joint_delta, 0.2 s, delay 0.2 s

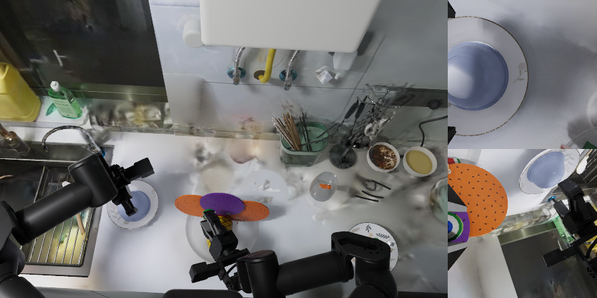R joints -67 -42 104 -146 -29 64 -50, 365 13 166, 82 52 -25, 40 -21 89, 35. L joints -84 58 -91 -107 47 72 -35, 448 276 81, 7 -12 -99, -87 -50 0, 107. Camera 52 -26 1252, 45 0 -89, 5 -100 2

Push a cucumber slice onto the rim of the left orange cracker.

R618560446561516487368465
